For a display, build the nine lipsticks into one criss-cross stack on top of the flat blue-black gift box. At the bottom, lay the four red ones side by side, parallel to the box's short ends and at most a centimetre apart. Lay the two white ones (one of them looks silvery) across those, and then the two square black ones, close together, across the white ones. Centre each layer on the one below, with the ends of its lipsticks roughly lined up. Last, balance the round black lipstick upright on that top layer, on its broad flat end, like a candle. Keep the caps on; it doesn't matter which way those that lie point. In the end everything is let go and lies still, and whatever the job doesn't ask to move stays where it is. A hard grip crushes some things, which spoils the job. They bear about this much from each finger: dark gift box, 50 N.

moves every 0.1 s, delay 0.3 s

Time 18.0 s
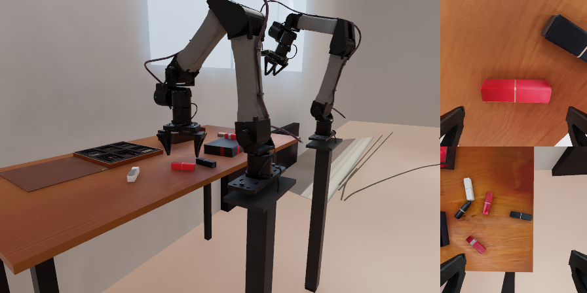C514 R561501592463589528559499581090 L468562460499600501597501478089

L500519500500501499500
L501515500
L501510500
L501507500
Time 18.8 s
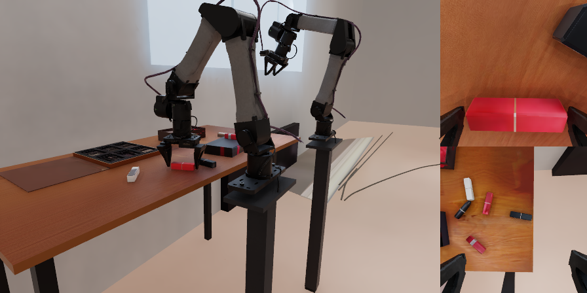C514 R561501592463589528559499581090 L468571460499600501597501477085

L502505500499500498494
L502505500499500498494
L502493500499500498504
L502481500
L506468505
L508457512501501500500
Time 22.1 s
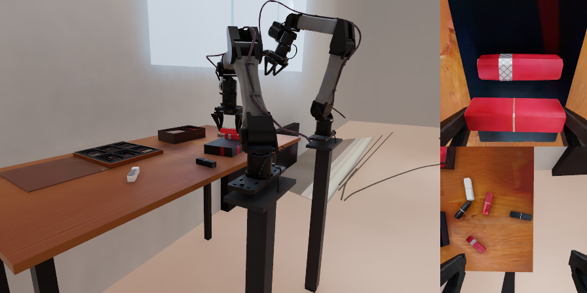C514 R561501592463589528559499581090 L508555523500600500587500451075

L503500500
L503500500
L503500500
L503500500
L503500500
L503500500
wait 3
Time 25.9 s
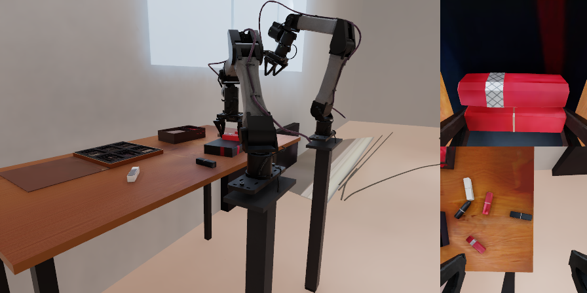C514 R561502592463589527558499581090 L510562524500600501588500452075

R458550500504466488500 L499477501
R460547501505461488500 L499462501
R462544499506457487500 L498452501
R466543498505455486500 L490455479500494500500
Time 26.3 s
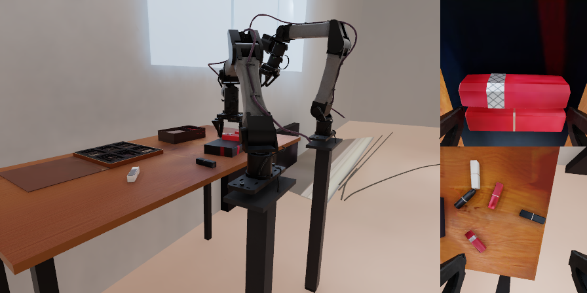C514 R552517589467593517541498591090 L510561524500600501588500452089

R468542497505453485500 L482459458501488500500
R469538499505453486500 L472463434503480499500
R470537498505452487500 L462460428509474500500
R474538498504455487500 L458464429513471500500
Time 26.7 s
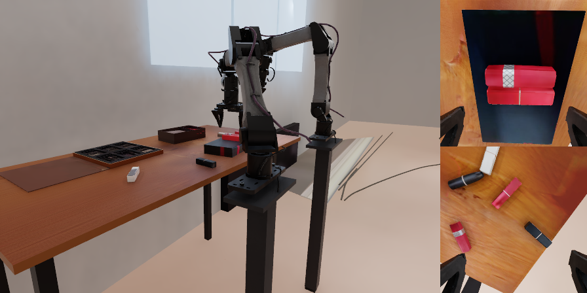C514 R541533588478597505501495600090 L510551524500600502589501454089

R478541498503458487500 L460471434515470501500
R485540499503467490500 L462479436515471500500
R492538499502476492500 L463484435514471500500
R497529499502485495500 L464487437514473500500
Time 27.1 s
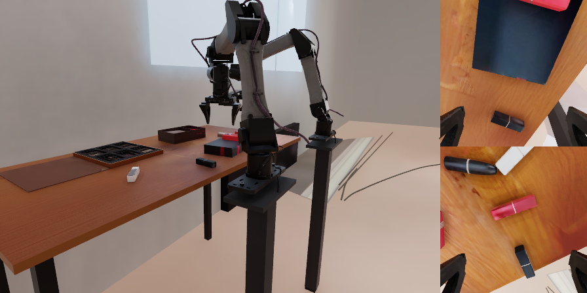C514 R531547588490599500457496590090 L498542498499600505598502478089

R500524499501491497500 L465488439514475500500
R503518497500494497500 L472491449512480500500
R504512497500496496500 L477493458511485501500
R504509496499497496500 L485497474509492501500
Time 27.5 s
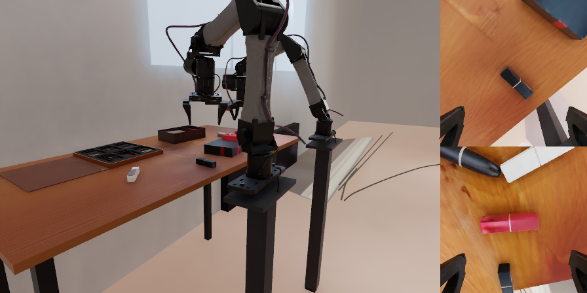C514 R527557589495600501438497579090 L484539473496599514599502513089

R505508495499498496500 L491498484507496501500
R506508495499498496500 L495497495506500502500
R506507495499498496500 L498495500505502502500
R506508494499498495500 L499494503505502503500
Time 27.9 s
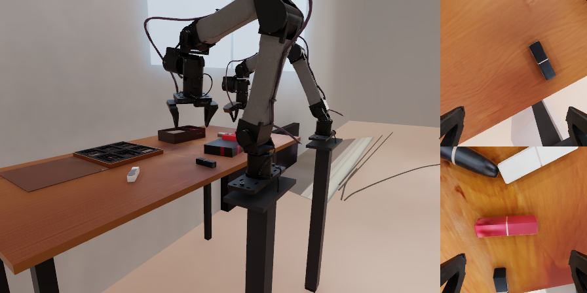C514 R527559589495600501437496577090 L476539458494598519594499535089

R507507494498498495500 L499493503505502503500
R507507494498498495500 L499493502504502503500
R507507494498498495500 L499494502504502502500
R507507494498498495500 L499494501504502502500
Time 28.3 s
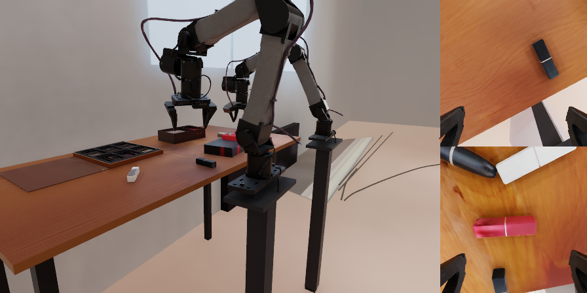C514 R527559590494600502437495577090 L476540456494598521594498535089

R507507494498498495500 L499494502504501502500
R507506494498498496500 L500494502503501502500
R505504495499498497500 L500494502503501502500
R504502497 L500494502503501502500
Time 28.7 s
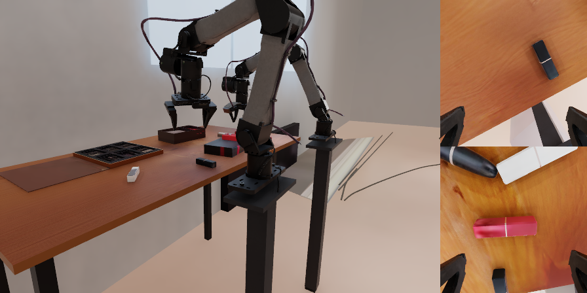C514 R527559589495600502436496577090 L475539456494598521594498535089

R504501498 L499494501503501502500
R504501498 L499494501503501502500
R504502498 L499494501503501502500
R504502498 L500494502503501502500
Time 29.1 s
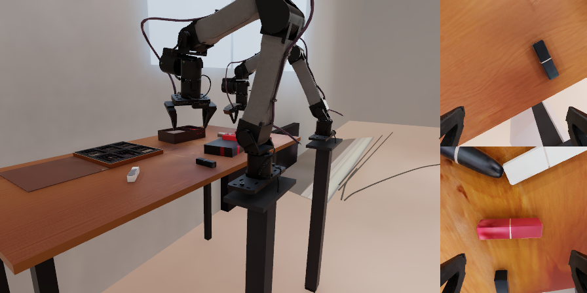C514 R527560589497600501435497576090 L475539456494598521594498535089

R504502498 L500494502503501502500
R504502498 L500494502503501502500
R504501498 L500495502503501502500
R504501498 L500495502503501502500
R502500499 L500495502503501502500
L500496501503501502500
L500496501503501502500
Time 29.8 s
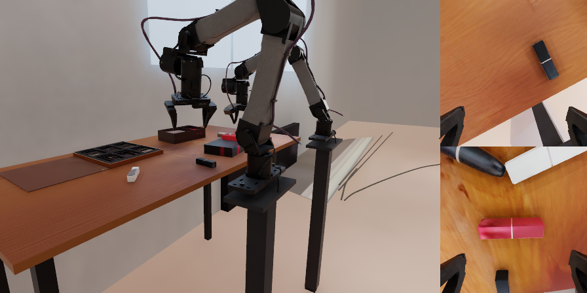C514 R528560588497600501435498576090 L475539456493597522594499535089

L500497501
L499498501
L499498501
L499498501
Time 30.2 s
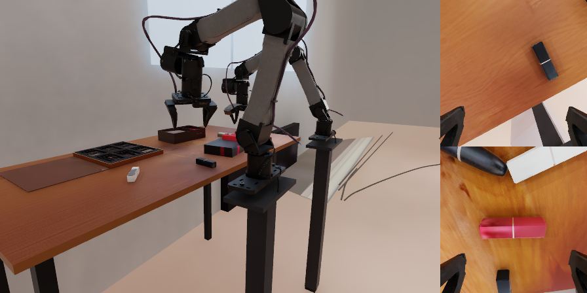C514 R528560588498600500435498576090 L476538457492597523594499535089

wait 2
R496506500
R493512501501501502500
R492519500
R492522500501501503500
R493523501
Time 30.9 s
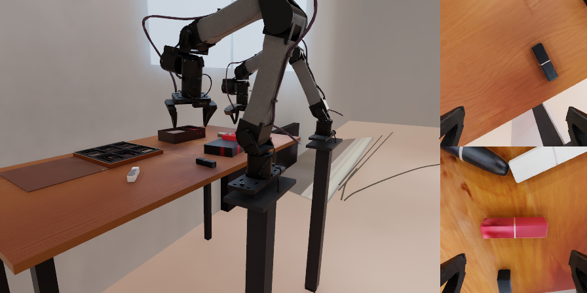C514 R528561588499600500434499576090 L475538457492597524594499534089

R493522502501502502500
R493520502501502502500
R494518501
R497514501
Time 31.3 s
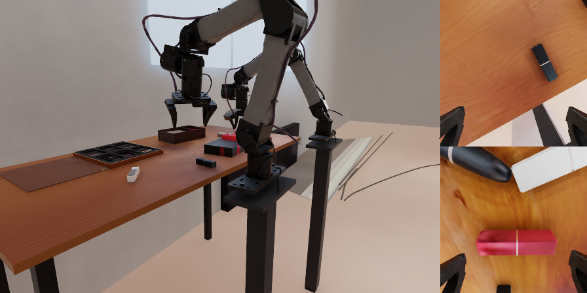C514 R528567587499600500434500575090 L475538457492597524594499534089

R498510501501502501500
R497506502
R497504502
R497503502500502502481
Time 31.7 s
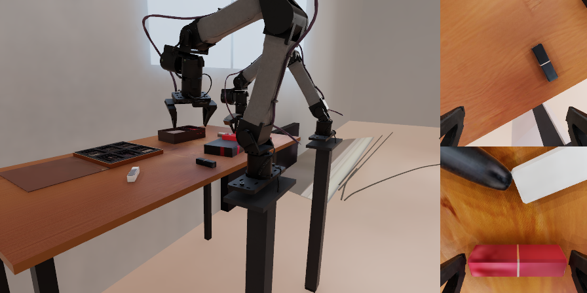C514 R528572587499600500434500575090 L475538457492597524594499534089

R497502501500502502481
R497502501500502502489
R498502501500502501493
R498502501500502501493
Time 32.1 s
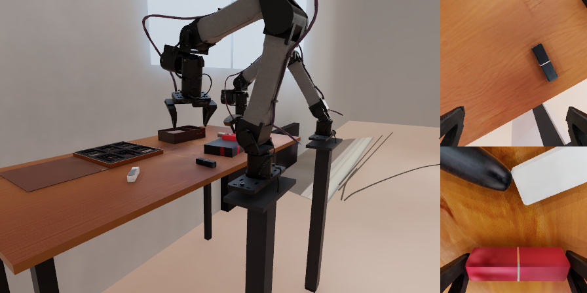C514 R528573587500600500433500575079 L475538457492597524594499534089

R498502501500502501493
R498491501
R498480501
R496467496
R493455491501500502490
R487450470501497503490
R484448450501494504504
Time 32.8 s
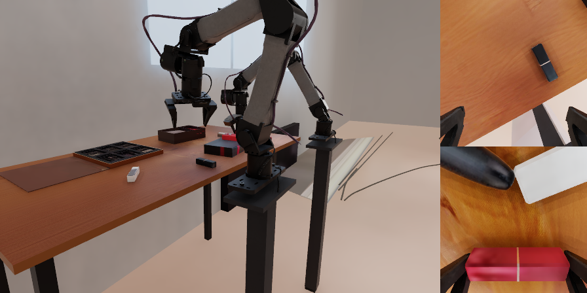C514 R528573586501600499434501575077 L475538457492597524594499534089

R482454432501492503500
R481461424500491503490
R481469424500492503490
R481472425500493503504
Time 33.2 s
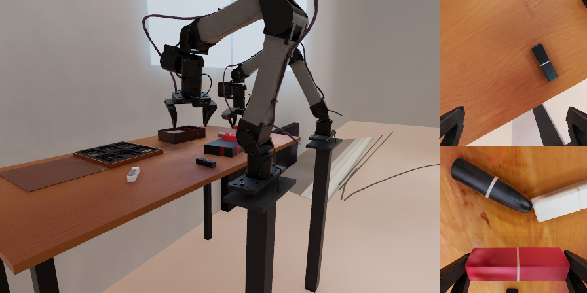C514 R524563576501600500429501570077 L475538457492597524594499534089

R480475426500494503500
R479479425499494503490
R482488431499495501490
R486496438499496499504
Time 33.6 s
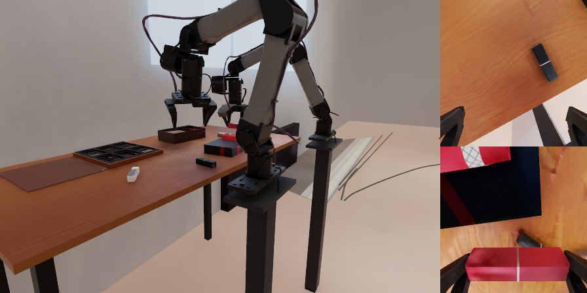C514 R517556549500600500418500558077 L475538457492597524594499534089

R490502454499498499500
R491505466499500500490
R495508483
R495510493499503500504
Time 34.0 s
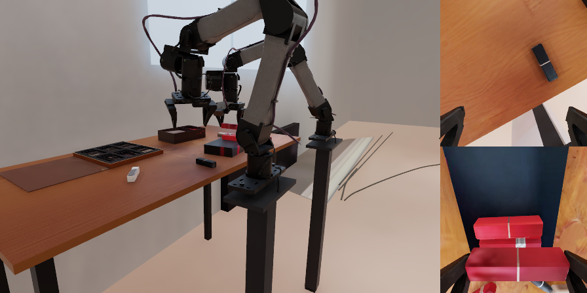C514 R510553525498600500412498548077 L475538457492597524594499534089

R495506498499503501500
R494503499499502502490
R494501500499502502490
R495500500499502502504
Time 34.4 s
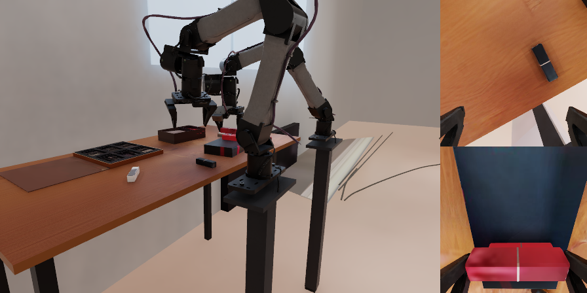C514 R510556519500600501411500547077 L475538457492597524594499534089

R495500500499502502500
R496500500499502502490
R496500500499502502490
R496500500499502502504
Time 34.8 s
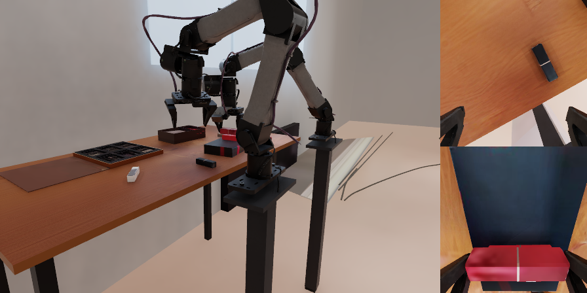C514 R509557519500600501412500547077 L475538457492597524594499534089

R496500500
R497500500499502501490
R497500500
R497500500499502501504
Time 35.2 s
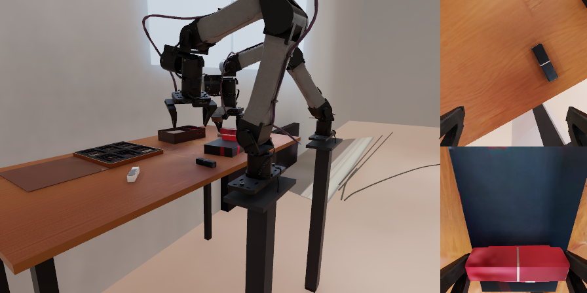C514 R509557519500600500412500547077 L475538457492597524594499534089

R497500500
R497500500499502501490
R497500500
R497500500499502501504
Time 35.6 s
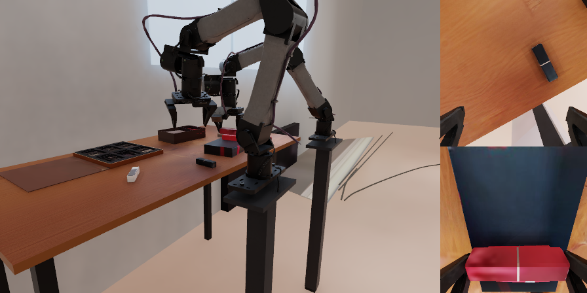C514 R509557519500600500412500547077 L475538457492597524594499534089

R497500500
R497500500499501501490
R497500500
R498500500499500501504
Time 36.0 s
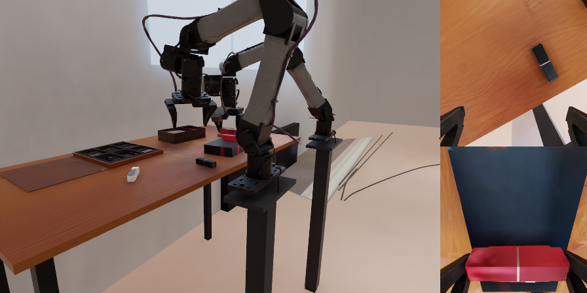C514 R509557519500600500412499548077 L475538457492597524594499534089

hold
R499500500499500501490
hold
R501500500499500500504
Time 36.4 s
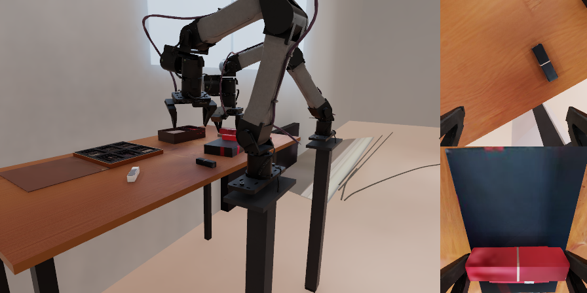C514 R508557519499600500412499548077 L475538457492597524594499534089

hold
R501499500500500500490
R500504502
R499508505499500500504
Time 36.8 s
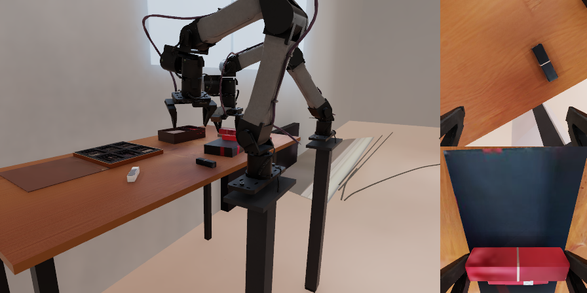C514 R508557519498600500412498548077 L475538457492597524594499534089

R499512506
R499514504499499499490
R498514504
R499514504499499500504
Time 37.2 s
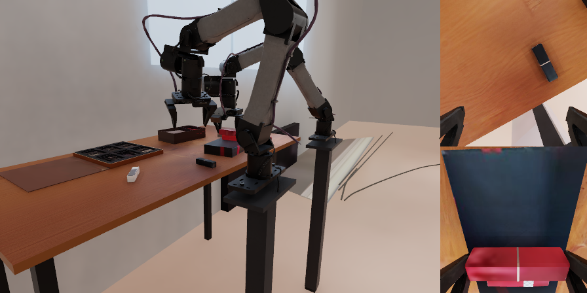C514 R508558519498600500412498548077 L475538457492597524594499534089

R500511502
R500508500499499500490
R499504499
R499503499499498500504
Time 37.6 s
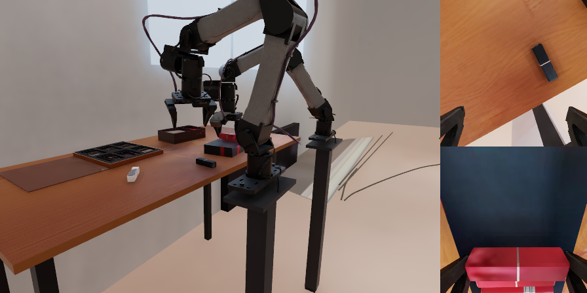C514 R508562520499600500413499549077 L475538457492597524594499534089

R501503500
R501502500499499500490
R501502500
R501501500499498500504
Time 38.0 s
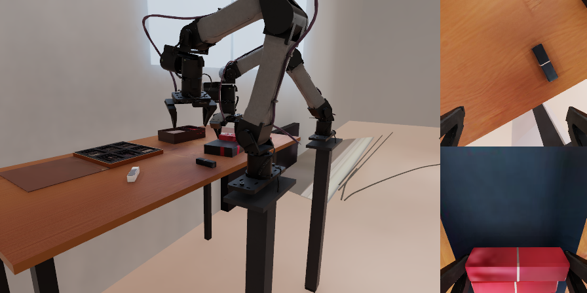C514 R508563520498600500413499549077 L475538457492597524594499534089

hold
R501500499499498500490
R501501500
R501502500499498500504
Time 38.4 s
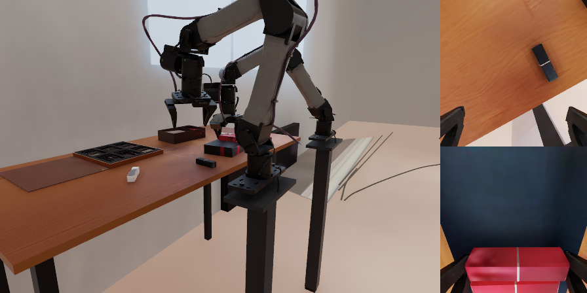C514 R508564520498600500413499549077 L475538457492597524594499534089

R501502500499499499514
R501501500499498499512
R501501500499498499509
hold
